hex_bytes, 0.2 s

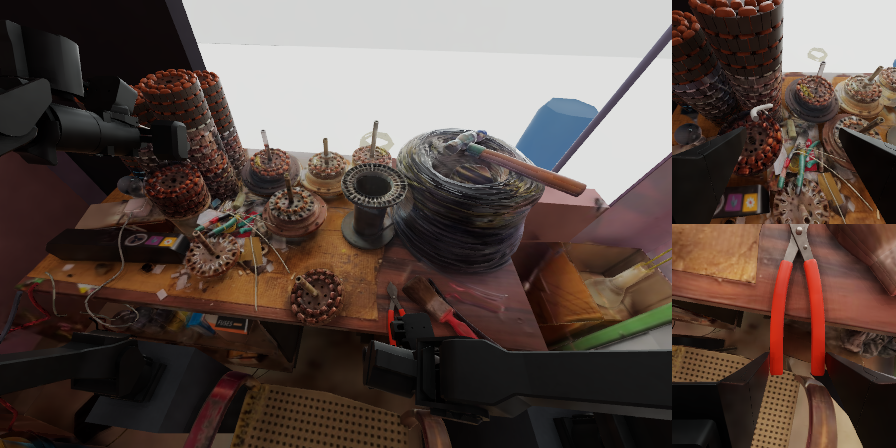R 139 554 120, -1 92 40, 100 -1 5, 48. L -336 268 428, 9 62 78, 99 -1 -11, 86. Camera 569, 0 76 65, 100 0 0

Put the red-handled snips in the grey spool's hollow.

80A8007B2800800800F9A800800800800800800000
